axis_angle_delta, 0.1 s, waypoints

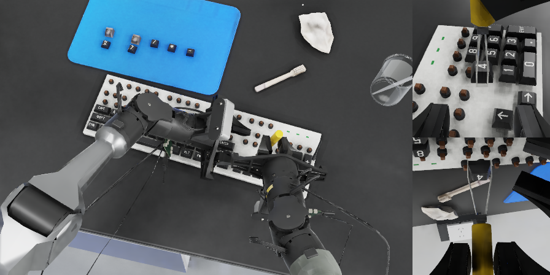R 457 -89 129, 82 18 -55, -12 98 14, 13. L 465 -33 63, 10 -84 -54, -99 -6 -9, 40. Camera 114 -38 990, 36 8 -93, 21 -98 0

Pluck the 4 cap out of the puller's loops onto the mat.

right position: 0.2 -0.6 0.5; rotation: 0.53 -0.23 -0.82 1.7; gripper: 0.0
left position: 0.3 -1.0 1.9; rotation: -0.93 0.21 0.31 5.2; gripper: 4.0
